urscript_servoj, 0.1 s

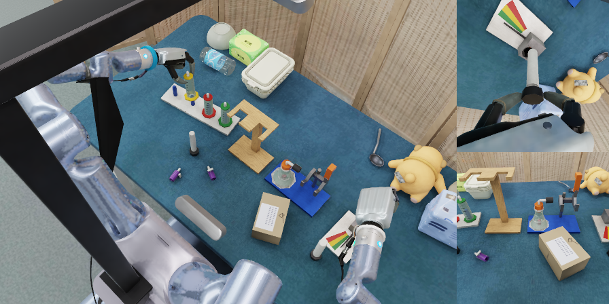R joints 14 -70 43 -104 110 -29 112, 450 -300 181, 36 -25 -90, 79 59 15, 31, tips 3 72 131, 5 126 139, -7 87 84, -25 86 81, -44 91 80. L joints -12 -71 -58 -78 -15 2 82, 461 388 151, 6 -61 -79, 97 21 -9, 29, tips -1 68 136, 1 121 144, 11 83 87, 29 84 82, 48 90 80. Camera -112 -302 1196, 38 34 -86, 67 -74 0
servoj([0.2431, -1.2200, 0.7467, -1.8125, 1.9228, -0.5028, 1.9476]) # right
rq_move(175) # right
set_thumb([0.003, 0.072, 0.131]) # right
set_index([0.005, 0.126, 0.139]) # right
set_middle([-0.007, 0.087, 0.084]) # right
set_ring([-0.025, 0.086, 0.081]) # right
set_little([-0.044, 0.091, 0.080]) # right
servoj([-0.2121, -1.2420, -1.0122, -1.3684, -0.2584, 0.0315, 1.4305]) # left
rq_move(178) # left
set_thumb([-0.001, 0.068, 0.136]) # left
set_index([0.001, 0.121, 0.144]) # left
set_middle([0.011, 0.083, 0.087]) # left
set_ring([0.029, 0.084, 0.082]) # left
set_little([0.048, 0.090, 0.080]) # left

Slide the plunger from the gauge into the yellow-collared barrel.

servoj([0.0673, -1.2675, 0.7692, -1.9090, 1.7229, -0.6044, 2.0951]) # right
rq_move(255) # right
servoj([-0.2331, -1.1374, -0.8943, -1.3460, -0.3839, -0.1042, 1.2974]) # left
rq_move(255) # left
